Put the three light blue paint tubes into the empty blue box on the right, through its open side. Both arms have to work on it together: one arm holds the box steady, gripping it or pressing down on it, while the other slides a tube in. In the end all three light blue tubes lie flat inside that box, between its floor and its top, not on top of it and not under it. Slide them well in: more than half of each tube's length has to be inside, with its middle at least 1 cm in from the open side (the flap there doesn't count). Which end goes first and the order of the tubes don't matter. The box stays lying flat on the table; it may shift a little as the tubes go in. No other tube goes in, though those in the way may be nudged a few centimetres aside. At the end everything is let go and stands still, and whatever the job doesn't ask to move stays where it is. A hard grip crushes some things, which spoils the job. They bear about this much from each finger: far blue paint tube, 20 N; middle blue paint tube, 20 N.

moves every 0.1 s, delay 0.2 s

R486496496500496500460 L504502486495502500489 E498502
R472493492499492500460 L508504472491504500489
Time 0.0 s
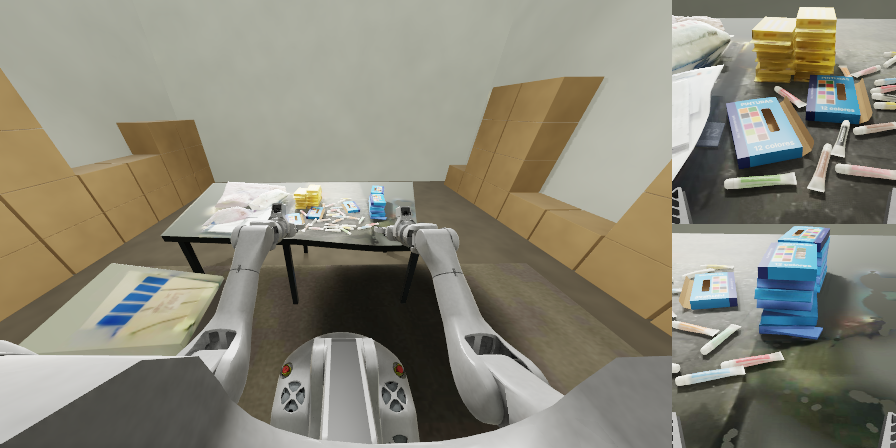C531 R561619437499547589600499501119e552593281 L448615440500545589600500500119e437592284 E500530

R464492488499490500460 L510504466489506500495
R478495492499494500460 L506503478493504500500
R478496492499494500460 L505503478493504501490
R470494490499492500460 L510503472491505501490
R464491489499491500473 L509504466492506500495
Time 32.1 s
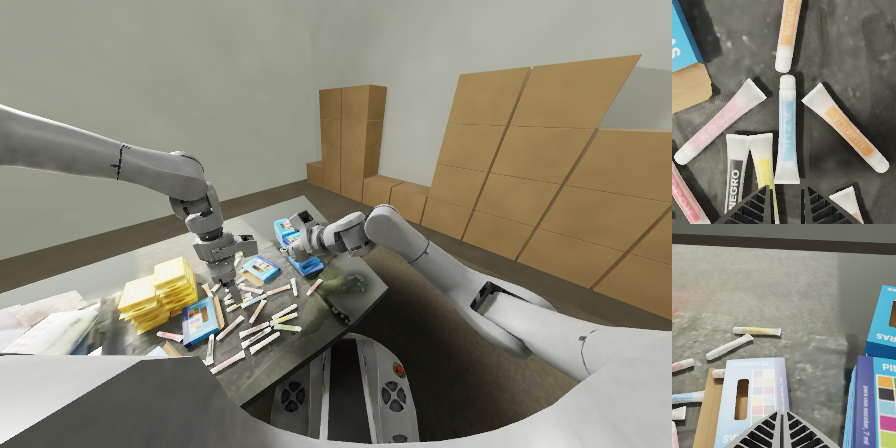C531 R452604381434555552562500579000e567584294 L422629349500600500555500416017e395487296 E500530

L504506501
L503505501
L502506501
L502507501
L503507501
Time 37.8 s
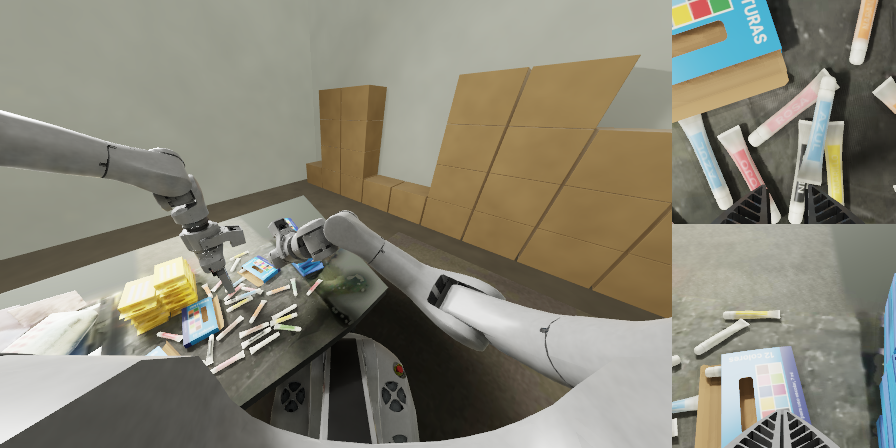C531 R438616385444563554570500571000e549581296 L412626358506600504557500418021e393488292 E500530

R492511505 L507494500504507494500
R494512504 L505496498504507495500e485511480
R495511504500501500500 L505497498503506495500e486512480
R496508504 L506497498502505495500
R496506502 L504498498502504497500
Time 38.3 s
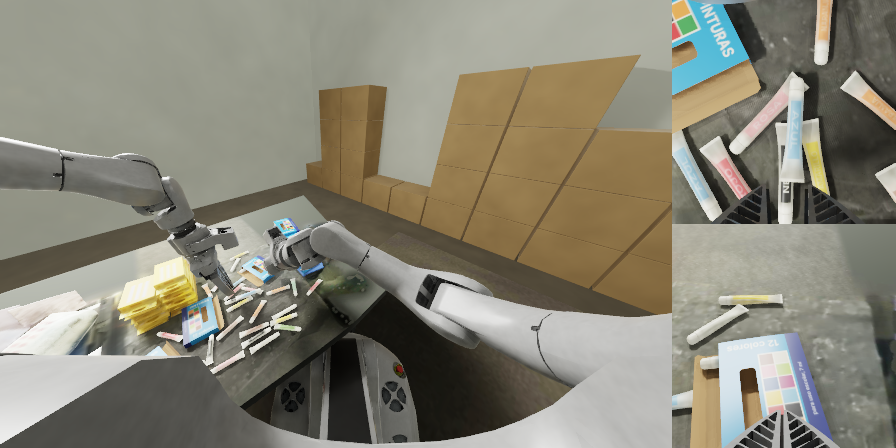C531 R434624387446564555572500570000e546580296 L414624356516598507547499412021e386490283 E500530

R498506502 L501498501
R498506501 L502499501
R499506501 L501500501
R500506500
R500505500
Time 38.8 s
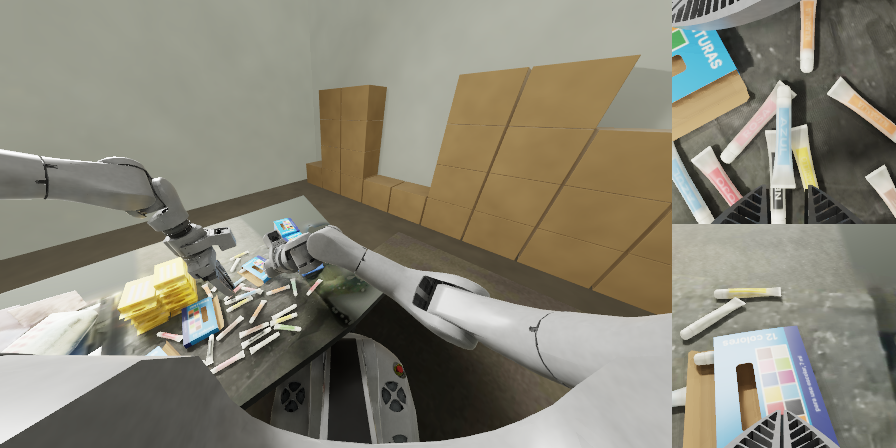C531 R433627387447564555572500569000e545580295 L415624355519598508544499410021e384492280 E500530

R500504500
R500503500
hold
hold
hold
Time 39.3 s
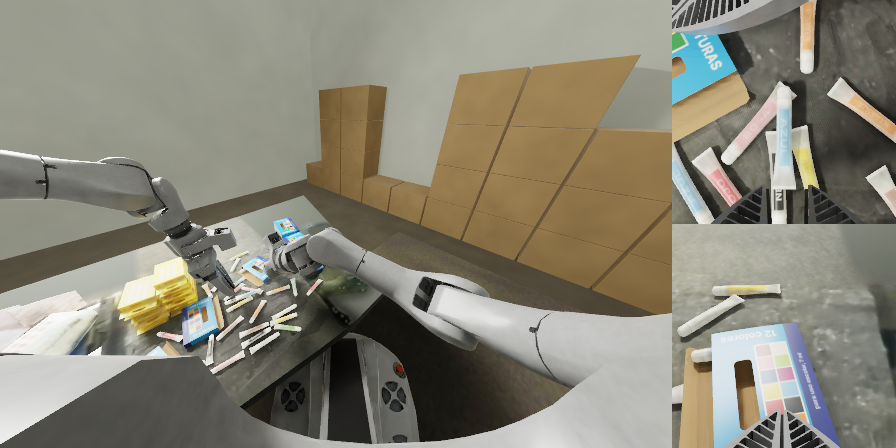C531 R433629387447564555572500569000e545581295 L415624355519598508544499410021e384492280 E500530

L501502501
L502504502
L503506502
L503506501
L503506502
L503506502
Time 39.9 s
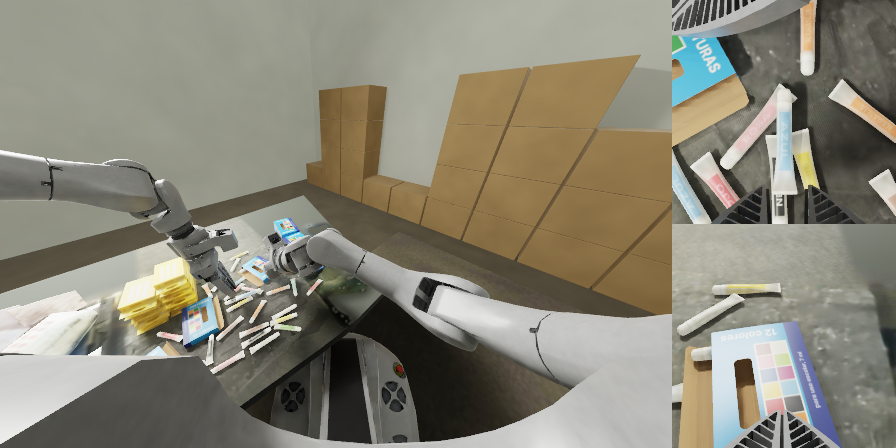C531 R433629387447564555572500569000e545581295 L416626356518598508543500410021e384493281 E500530

L503507502
L503506501
L502506501e499505502
L502507501
L499510498
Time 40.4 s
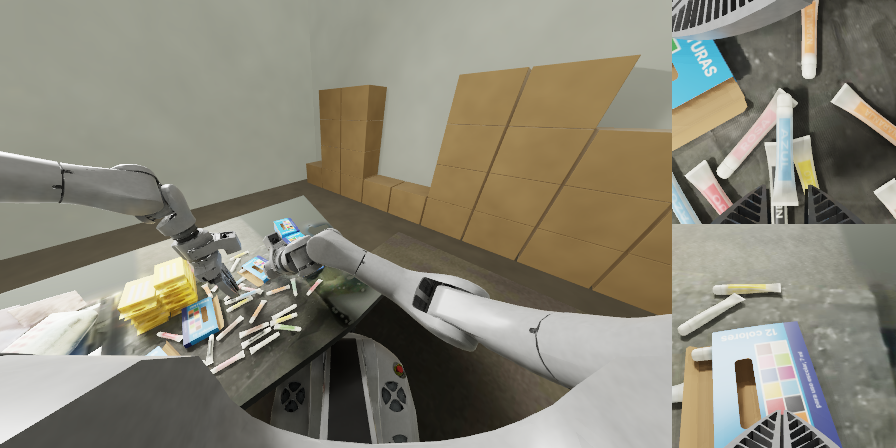C531 R433629387447564555572500570000e545581295 L417628357519598509543500410021e385493284 E500530

L499508499
L500506501
L501507501
L500507501
L500506501
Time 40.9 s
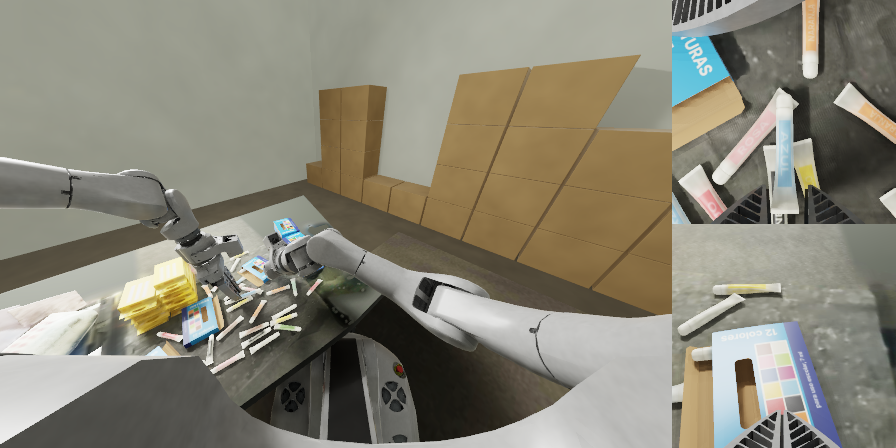C531 R433629387447564555572500570000e545581295 L417632357518598508543500410021e385495285 E500530

L500503500
L501501500
hold
hold
L501500501500499499485
L501500501500499499485
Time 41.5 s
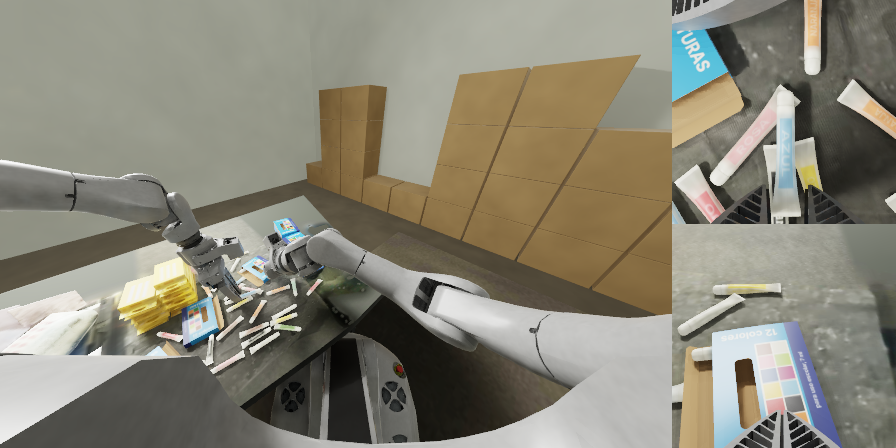C531 R433629387447564555572500570000e545581295 L417633357518598508543500410021e385496286 E500530

L500500501500499500494
hold
hold
hold
hold
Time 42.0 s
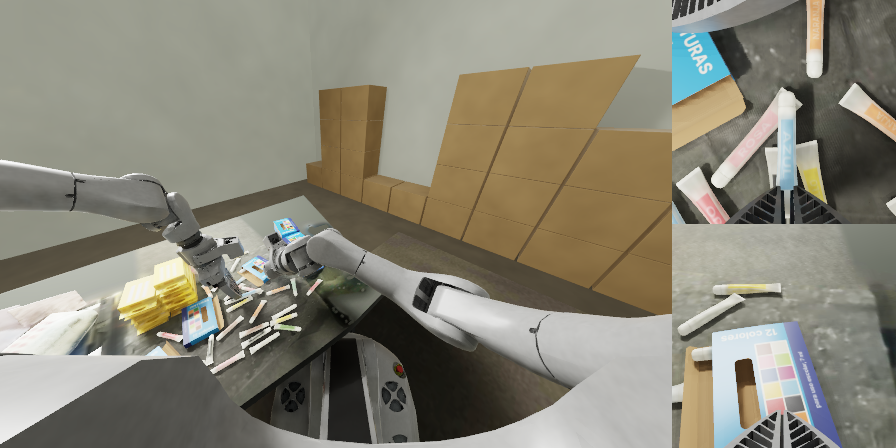C531 R433629387447564555572500570000e545581295 L417633357519598509544499410004e386495285 E500530

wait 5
R501502499 L497486502500498501500
R502505498 L494472505500495501500
R502504498 L496477505500496500500
R501504498 L492491509499492502500
R501505498 L486498513498487503500
R501504499 L479503516497484505500
R502503499 L479506514496483505500
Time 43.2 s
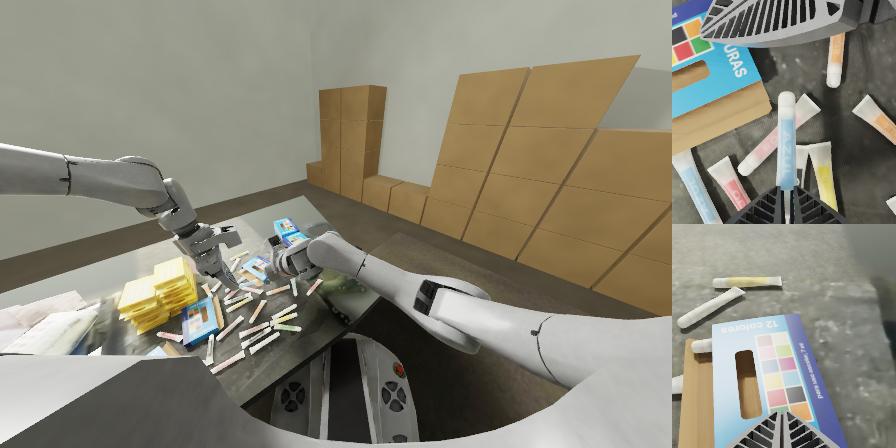C531 R433631387446564555572500569000e546582294 L414625362515598510556500417004e387492287 E500530

R502503498 L480507512496485504500
R502503498 L482506509496488504500
R502503499 L486505509497490503500
R502503499 L492503505498494502500
R501503499 L492503503498495501500
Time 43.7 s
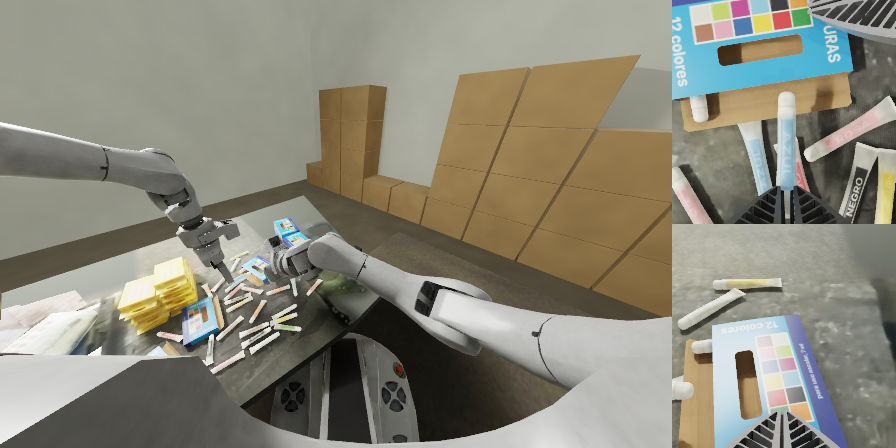C531 R433631387446563556572500569000e546582294 L406627369507599508574500433004e393492295 E500530

R501503499 L493502505499495501500
R501503499 L493502505499495501500
R501503499 L494502504498495501500
R501503499 L493501505498495501500
R502503499 L493501505499496502500
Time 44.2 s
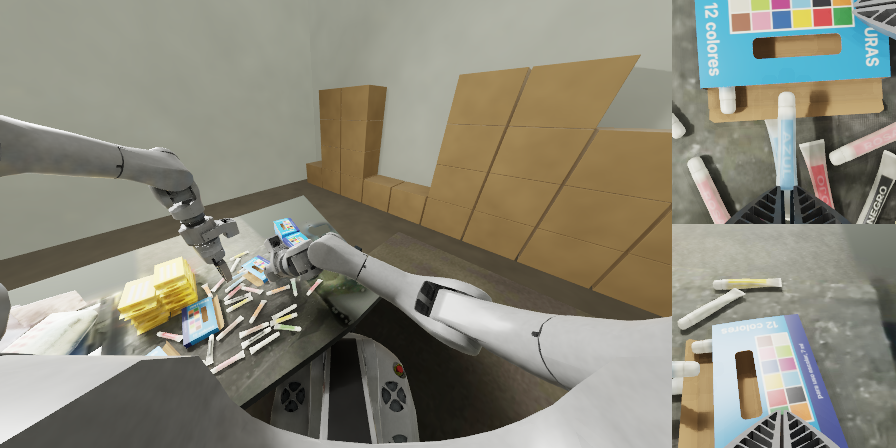C531 R433631387446563556572500569000e546582294 L404628371505600506580499439004e396493300 E500530

R502503499 L495501503499496501500
R501503499 L497501502
R501503499 L498501500
R501503499
R501503499
